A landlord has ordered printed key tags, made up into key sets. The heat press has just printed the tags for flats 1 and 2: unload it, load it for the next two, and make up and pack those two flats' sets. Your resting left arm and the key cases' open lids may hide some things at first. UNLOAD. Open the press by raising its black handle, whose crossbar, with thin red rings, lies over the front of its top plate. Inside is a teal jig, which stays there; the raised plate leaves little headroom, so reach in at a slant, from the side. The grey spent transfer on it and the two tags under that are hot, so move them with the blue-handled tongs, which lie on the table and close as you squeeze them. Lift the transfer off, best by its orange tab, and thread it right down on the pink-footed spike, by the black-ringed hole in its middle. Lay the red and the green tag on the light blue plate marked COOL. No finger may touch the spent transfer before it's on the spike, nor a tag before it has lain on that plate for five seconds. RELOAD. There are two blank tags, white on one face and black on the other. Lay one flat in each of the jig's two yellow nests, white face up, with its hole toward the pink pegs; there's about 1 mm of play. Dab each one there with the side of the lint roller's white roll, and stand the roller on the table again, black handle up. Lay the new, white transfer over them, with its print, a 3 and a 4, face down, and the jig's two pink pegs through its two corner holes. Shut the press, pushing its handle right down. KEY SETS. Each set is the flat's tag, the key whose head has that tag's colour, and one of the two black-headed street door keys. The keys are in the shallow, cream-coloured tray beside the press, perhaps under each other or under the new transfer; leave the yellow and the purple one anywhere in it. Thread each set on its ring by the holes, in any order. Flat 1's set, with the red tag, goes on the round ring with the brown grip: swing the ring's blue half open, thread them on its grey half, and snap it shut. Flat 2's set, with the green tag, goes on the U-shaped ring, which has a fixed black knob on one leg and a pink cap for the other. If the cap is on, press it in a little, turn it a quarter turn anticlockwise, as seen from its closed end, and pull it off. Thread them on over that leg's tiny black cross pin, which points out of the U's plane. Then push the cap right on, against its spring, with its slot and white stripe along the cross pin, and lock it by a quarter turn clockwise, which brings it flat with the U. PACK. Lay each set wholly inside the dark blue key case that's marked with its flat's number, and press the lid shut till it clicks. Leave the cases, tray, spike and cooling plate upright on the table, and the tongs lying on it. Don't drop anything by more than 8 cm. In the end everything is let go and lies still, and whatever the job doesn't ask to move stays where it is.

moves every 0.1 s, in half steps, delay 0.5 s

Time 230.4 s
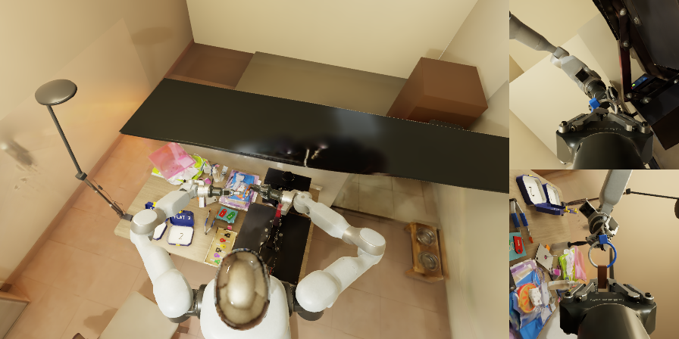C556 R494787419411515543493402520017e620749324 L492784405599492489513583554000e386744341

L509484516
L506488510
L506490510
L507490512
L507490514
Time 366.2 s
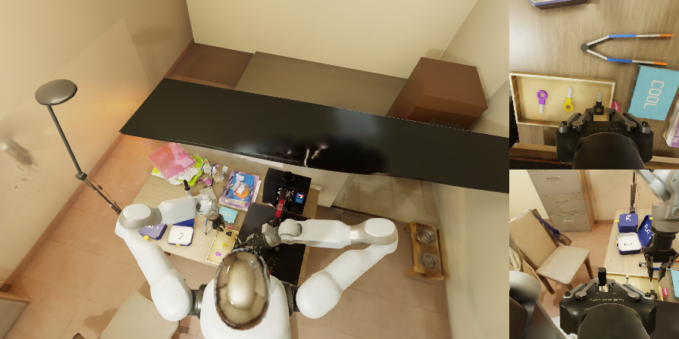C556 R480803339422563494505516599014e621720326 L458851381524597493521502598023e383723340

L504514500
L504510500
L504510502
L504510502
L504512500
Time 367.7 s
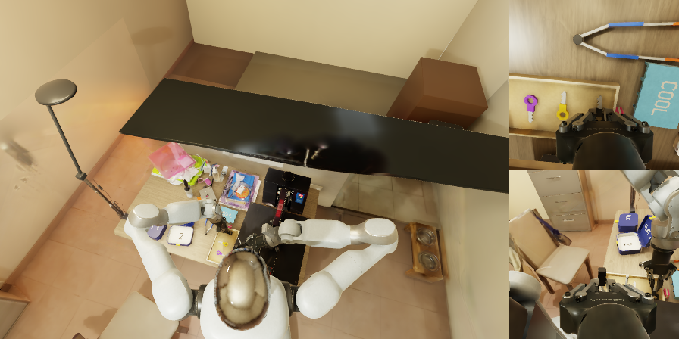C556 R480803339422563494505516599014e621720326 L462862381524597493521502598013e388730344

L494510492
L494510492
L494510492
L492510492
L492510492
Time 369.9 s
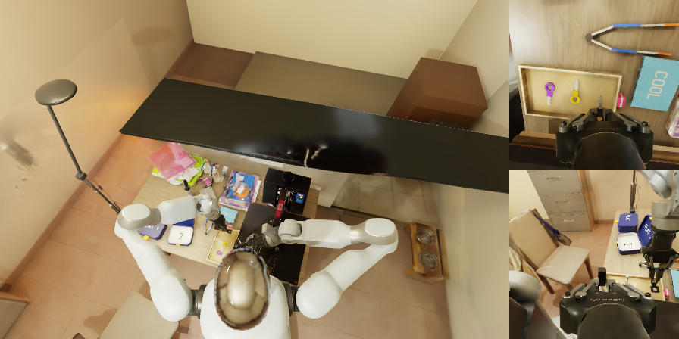C556 R480803339422563494505516599014e621720326 L462845377528596490521504598012e381721338

L528396459495500484490
L530396457495502484490
L536410446493502486490
L539426442493500488490
L528466455496502492490
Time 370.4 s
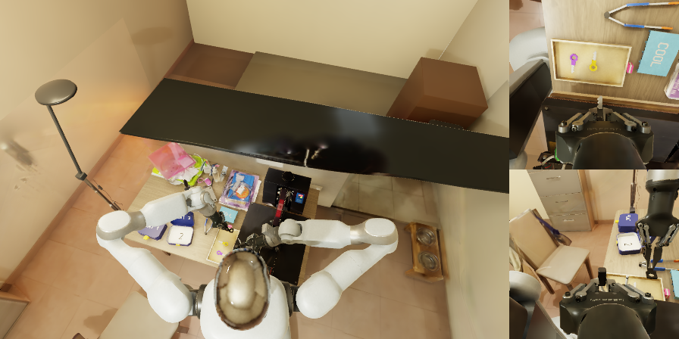C556 R480803339422563494505516599014e621720326 L467820369539591484522507597012e372714328

L513500475
L507514486
L507512488
L506510490
L506510490
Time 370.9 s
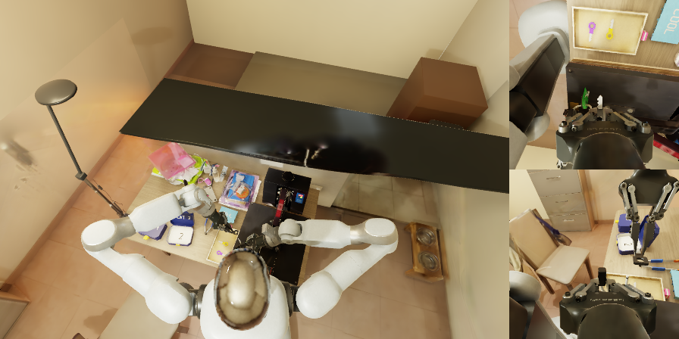C556 R480803339422563494505516599014e621720326 L475796357551584479523510597012e366711318

L505510488
L504508490
L502504494
L502502496
hold
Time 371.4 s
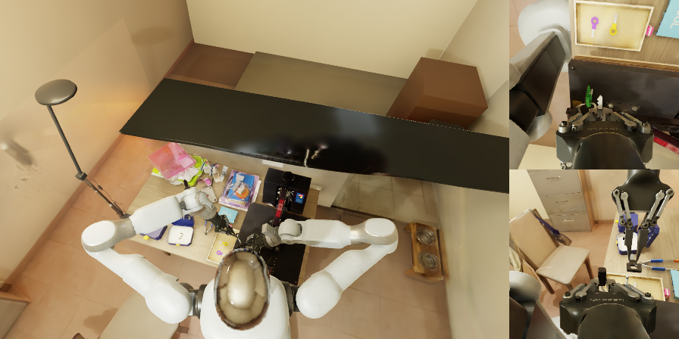C556 R480803339422563494505516599014e621720326 L478798354552583479524510597012e366712318

L502502496
hold
hold
hold
hold
L498498496502500500490
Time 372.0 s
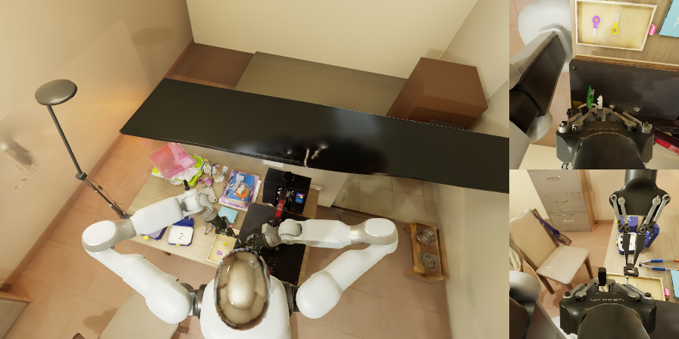C556 R480803339422563494505516599014e621720326 L478799352552583479524510597012e366713318

L496498494502502500490
L498502496
L500506500
L502508500
L502510498
L504510498
L504510498
L504512498
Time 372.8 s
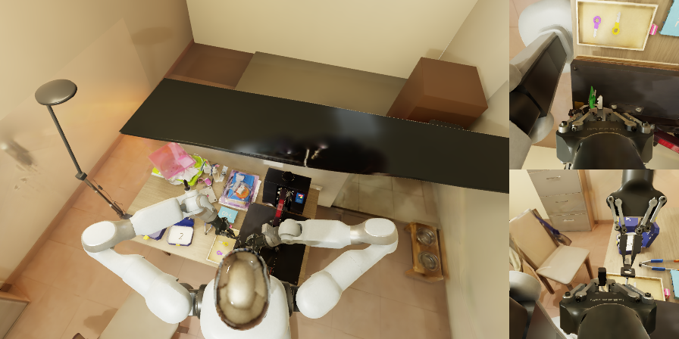C556 R480803339422563494506516599014e621720326 L478800351551583479525510596012e366713318

L504516496
L506518494
L506516494
R496496500 L508518492496502500490
L508516492494504500490
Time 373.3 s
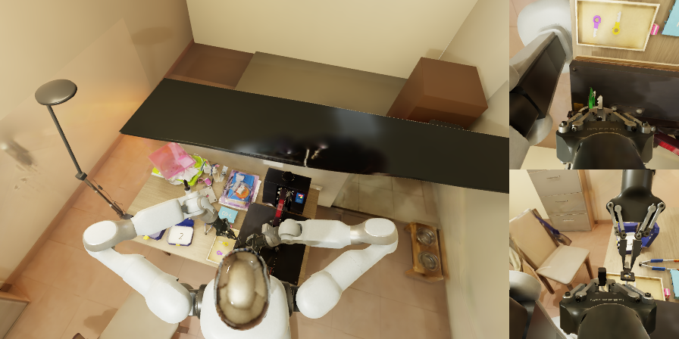C556 R481803339422563494506516598014e621720326 L479802351552583479524509597012e366714318

L504508498
L502504498488504499490
L504506498480506499490
L504510500478506501490
L504508500478506501490
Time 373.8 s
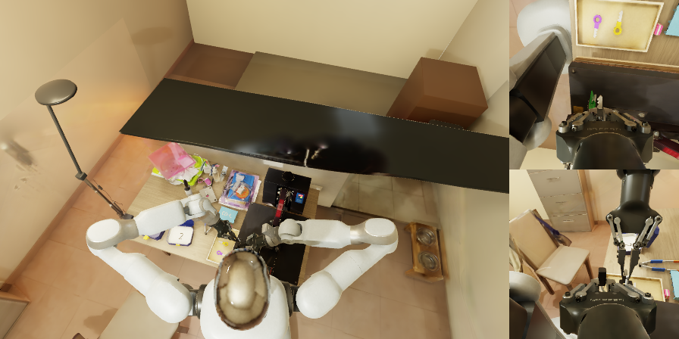C556 R480802339422562494505516599014e621720326 L480806350551583478525510596012e367715320

L504506500478506499490
L504506500478506499490
L502504500488504499490
hold
hold
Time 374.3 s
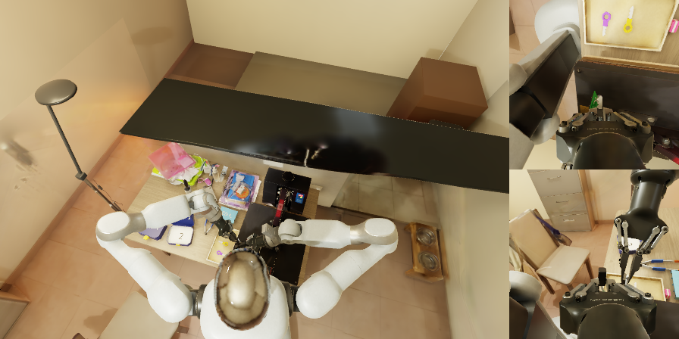C556 R480803338422563494505516599014e620720326 L481809349549579464529524592012e373715328

hold
hold
hold
hold
hold
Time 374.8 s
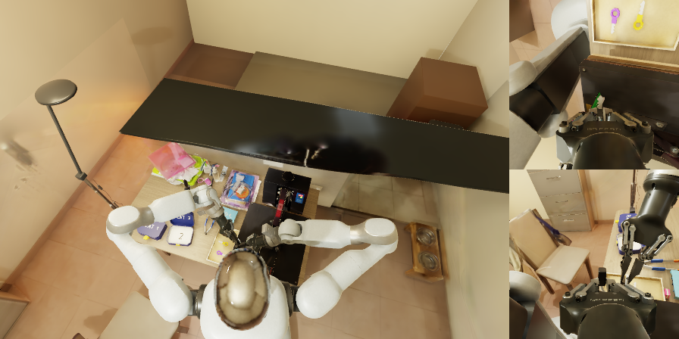C556 R480803339422563494506516599014e620720326 L481810349548574453533534588012e378717334

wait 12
L500500500500500500514
L500500500500500500513
L500500502500500500510
hold
hold
hold
hold
L489486521500498502500
L478472541
L480486553500486510516
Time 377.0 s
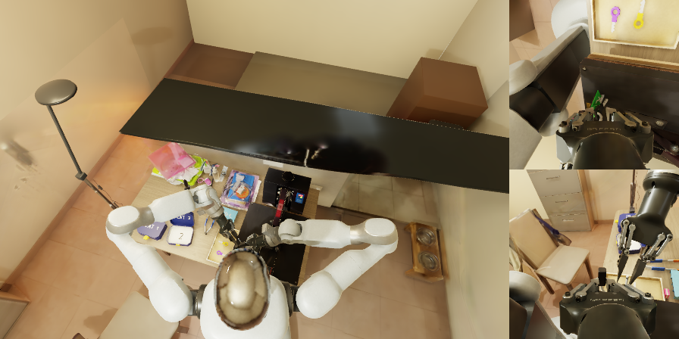C556 R480803339422563494506516599014e620720326 L481809349548574453533535588023e378717334

L486508549501474516516
L489522533501470516511
L489528527501468516500
L491530522501468518500
L493530522501470518500
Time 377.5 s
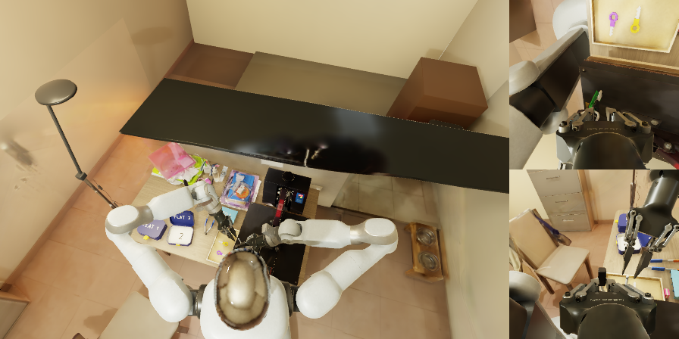C556 R480803339422563494506516599014e620720326 L478807354548575454530536588025e377715334

L493530518499470516500e506484504
L493530520499470516500e510478506
L489532523501472520500
L491532522501470520500
L493532520499470518500
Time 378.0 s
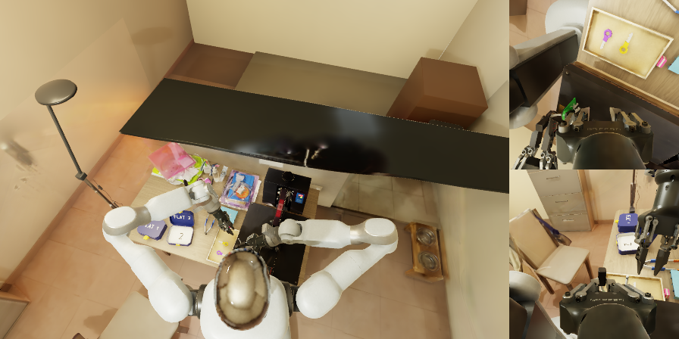C556 R480803339422563494506516599014e620720326 L476812363547582467501537593038e376715332

L493532518499472518500
L489532523501470520500
L487530523501470518500
L487532523501472518500
L489532525501470520500e549472528
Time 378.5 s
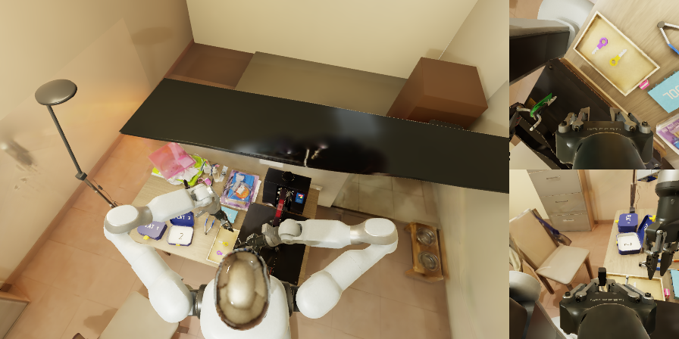C556 R480803339422563494506516599014e620720326 L473821370540590481467534588038e378713333

L489532525501470520500e561464531
L485530529501472520500
L485530529501470518500
L489532529503470518500e569478529
L493520514501484512500e559472519
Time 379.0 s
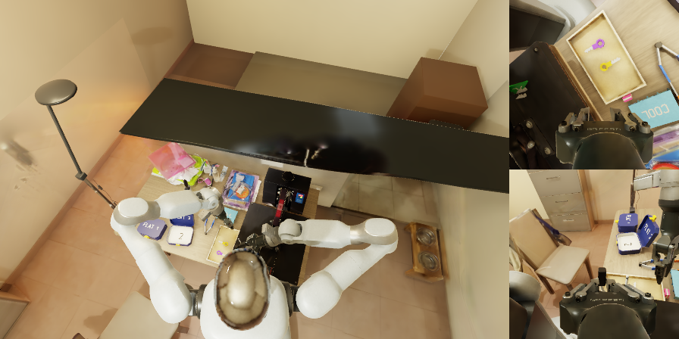C556 R480803339422563494506516599014e620720326 L471830377528596492436525572038e388706340

L491514516500486510500
L489516523501478512500
L493518516501482512500e549494516
L496510510502490506500e537490510
L494508510502492506500
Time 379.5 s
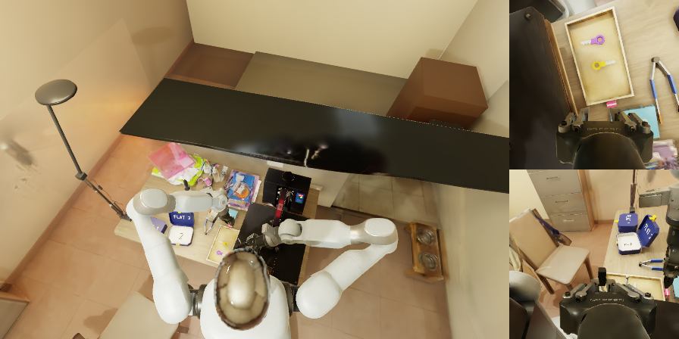C556 R480803339422563494506516599014e620720326 L469838383514599497416513553038e403700347

L494510510500490506500
L498510510500490506500
L496510510500490506500
L498510508500490506500
L496510508500490506500
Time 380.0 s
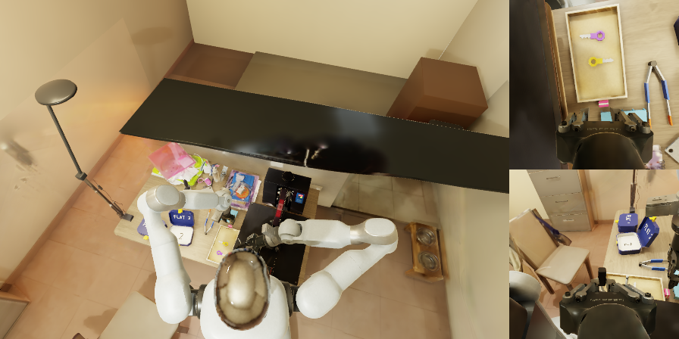C556 R480803339422563494506516599014e620720326 L467841387506600500409506540038e413698351

L498506506500494504500
L498502504e494510502
Le490508500
hold
hold
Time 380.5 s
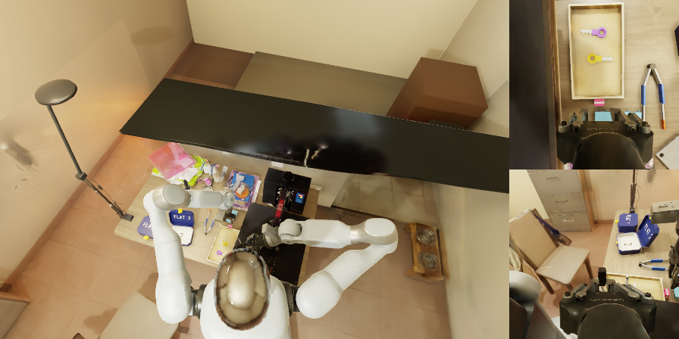C556 R480803339422563494506516599014e620720326 L466844389501600500405501532038e417699353

hold
hold
hold
hold
hold
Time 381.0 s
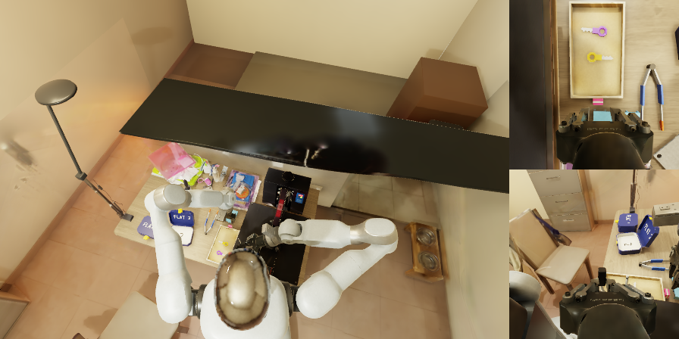C556 R480803339422563494506516599014e620720326 L466844389500600500405500530038e417701353

L502522500
L502544502
L504552500
L504550502500502500500e495550512
L502544502e488548509
L502538498
L502528502
L502524502
L500514494
L497506486e482508497
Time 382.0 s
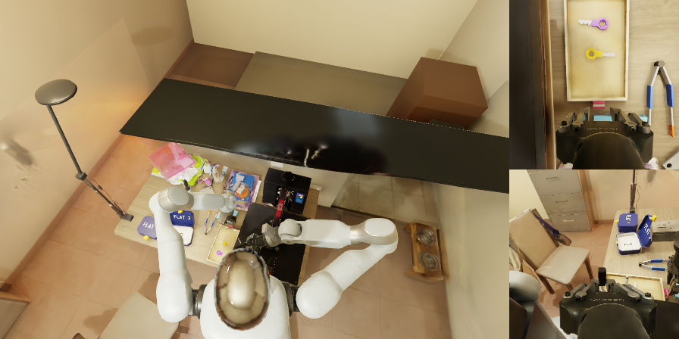C556 R480803339422563494506516599014e620720326 L466855390499600500405499531038e418709356

L497500480e478506495
L499500478
L499500478
L497500480
L497500488
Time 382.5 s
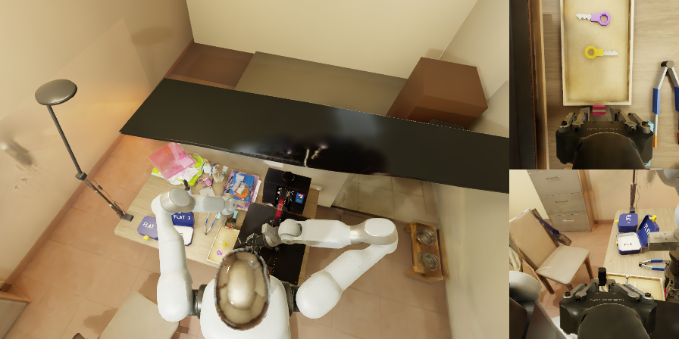C556 R480803339422563494506516599014e620720326 L466861389499600500405499531038e418715357

L498500494
L500500506
L503500512
L505500516
L506500508
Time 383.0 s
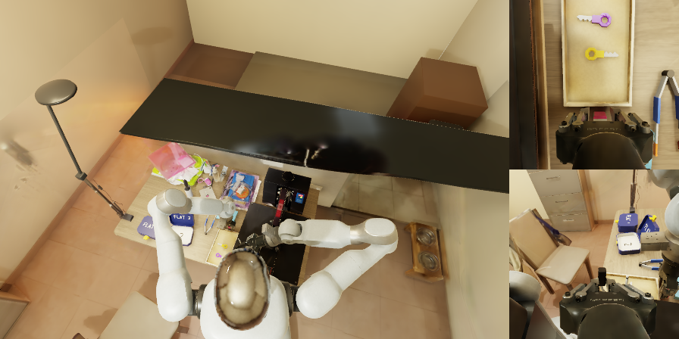C556 R480803339422563494506516599014e620720326 L465861385500600500405500531038e414716356

L508500508
L508500510
L511500512e498510500
L508500510e498510500
L504502506
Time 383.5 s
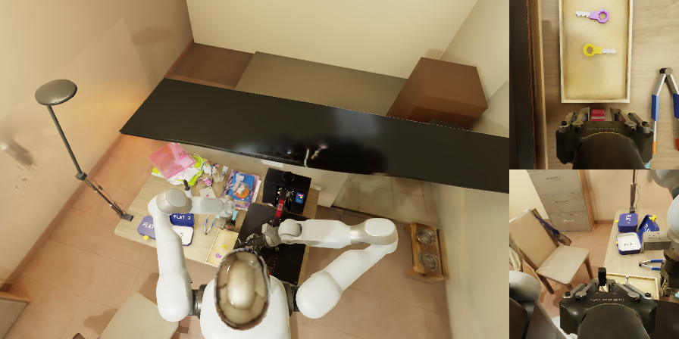C556 R480803339422563494506516599014e620720326 L465861387499600500405499531038e414716356

hold
L502500498500500500473
L502500498500500498473
L502500498500500498481
L500500500500500500489
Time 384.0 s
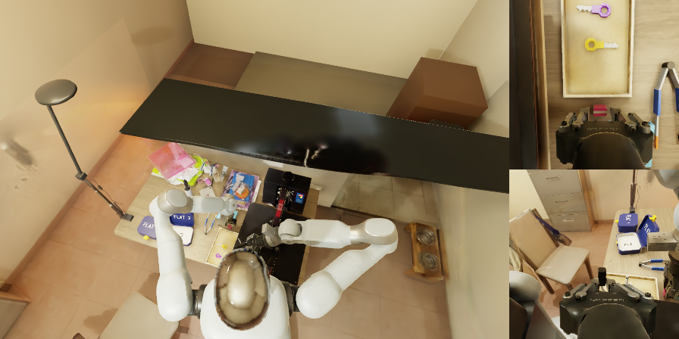C556 R480803339422563494506516599014e620720326 L466861389499600500405499531038e415717356

L502500500500500500489
L502500500500500500488
hold
hold
hold
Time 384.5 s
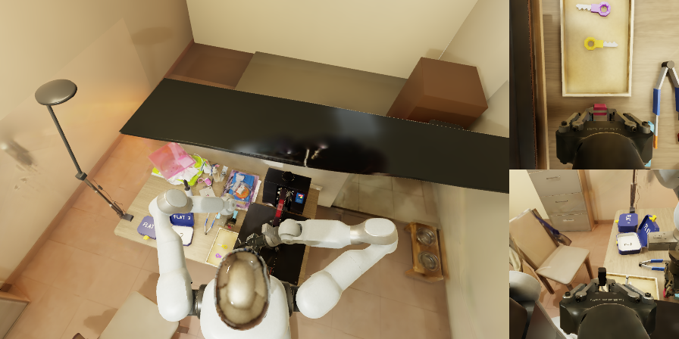C556 R480803339422563494506516599014e620720326 L466861389500600500405500531024e414716356

hold
L502468498
L502436496
L505410482498496494490
L508402462494492490490
L512398449491490488490
L518398445493490488490e442448457
L517400443493490488490e442454453
L521400441491490486490
L519400443491490488490
L520400445491490488490
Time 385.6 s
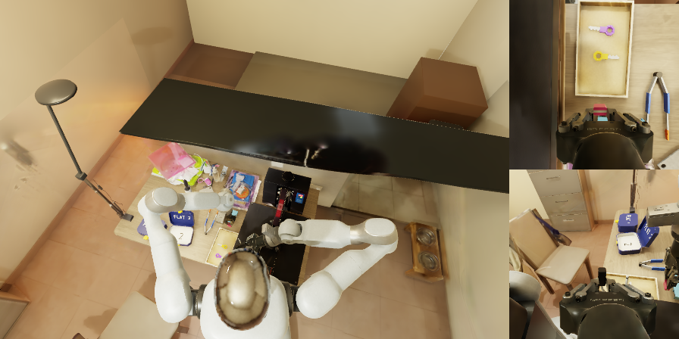C556 R480803339422563494506516599014e620720326 L468842384504600497403505526024e407705351

L519402441489492486490e448476448
L519402441489492486490e444488448
L525408435489492486490
L529412431491494488490
L518458453496498492490
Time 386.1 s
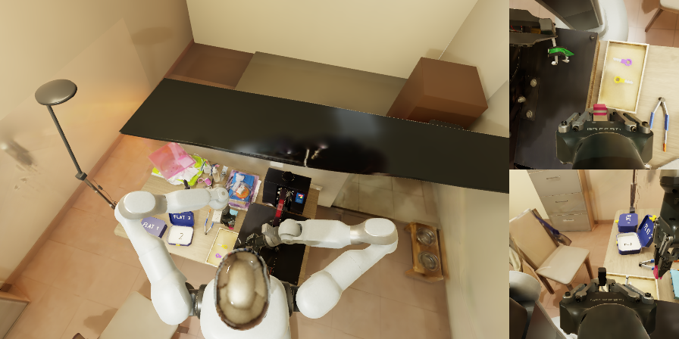C556 R480803339422563494506516599014e620720326 L473816370516598490402517514024e395691339

L509498482e482524501
L504514490e486532511
L508510492
L506508492498500500490
L506510492
